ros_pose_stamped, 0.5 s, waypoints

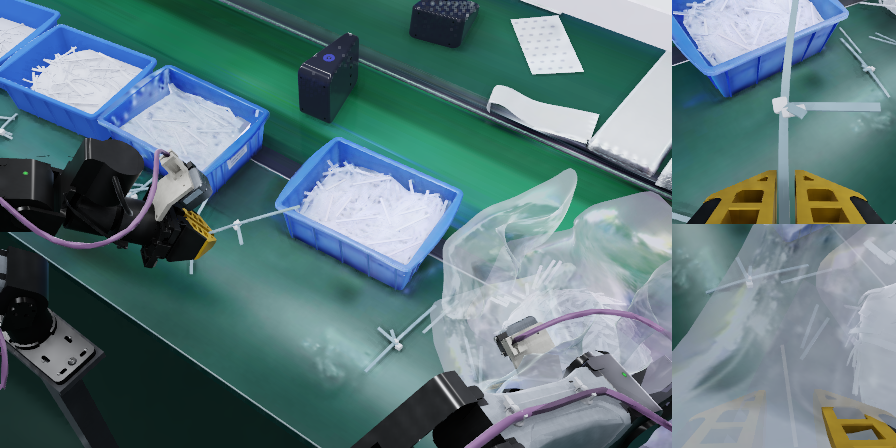R 274 -294 113, 33 66 -68, 90 -43 2, 22. L 211 141 138, 64 -50 -59, -53 -84 13, 5. Camera -191 -387 932, 51 39 -77, 60 -80 0
right_pose: {position: {x: 0.2742, y: -0.2944, z: 0.1129}, orientation: {x: -0.773, y: -0.492, z: -0.345, w: 0.206}}
right_gripper: {position: 0.0215}
left_pose: {position: {x: 0.2112, y: 0.1412, z: 0.1381}, orientation: {x: 0.863, y: -0.220, z: 0.417, w: 0.183}}
left_gripper: {position: 0.0052}

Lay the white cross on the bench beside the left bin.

right_pose: {position: {x: 0.2754, y: -0.3174, z: 0.0329}, orientation: {x: -0.763, y: -0.505, z: -0.362, w: 0.180}}
right_gripper: {position: 0.0218}
left_pose: {position: {x: 0.2215, y: 0.1588, z: 0.0900}, orientation: {x: 0.894, y: 0.054, z: 0.434, w: 0.102}}
left_gripper: {position: 0.0008}
